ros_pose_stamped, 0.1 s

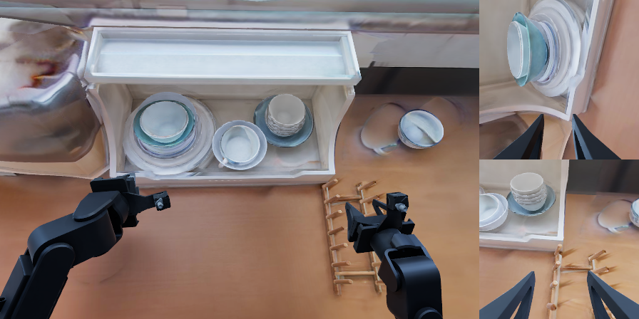R 440 -228 177, 82 5 -57, 7 -100 0, 57. L 513 256 166, 69 -10 -71, -72 -10 -69, 30. Camera 306 69 782, 38 -7 -92, -5 -100 5
right_pose: {position: {x: 0.4404, y: -0.2277, z: 0.1771}, orientation: {x: -0.886, y: -0.031, z: -0.462, w: 0.014}}
right_gripper: {position: 0.0572}
left_pose: {position: {x: 0.5128, y: 0.2560, z: 0.1663}, orientation: {x: -0.674, y: 0.634, z: -0.311, w: 0.216}}
left_gripper: {position: 0.0302}

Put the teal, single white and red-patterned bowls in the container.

right_pose: {position: {x: 0.4405, y: -0.2275, z: 0.1771}, orientation: {x: -0.886, y: -0.031, z: -0.462, w: 0.014}}
right_gripper: {position: 0.0584}
left_pose: {position: {x: 0.5048, y: 0.2582, z: 0.1818}, orientation: {x: -0.681, y: 0.614, z: -0.330, w: 0.226}}
left_gripper: {position: 0.0295}
